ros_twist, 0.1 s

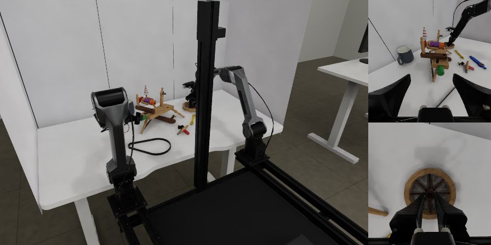R 501 -262 30, 31 9 -95, 25 -97 -1, 21. L 331 166 139, 65 -64 -41, -71 -71 -1, 100. Camera -711 420 705, 77 -40 -50, -46 -89 0

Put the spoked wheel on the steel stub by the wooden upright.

right_twist: {linear: {x: -0.029, y: 0.008, z: 0.075}, angular: {x: 0.06, y: 0.01, z: -0.08}}
right_gripper: {position: 0.010}
left_twist: {linear: {x: 0.000, y: 0.000, z: 0.000}, angular: {x: 0.00, y: 0.00, z: 0.00}}
left_gripper: {position: 0.100}
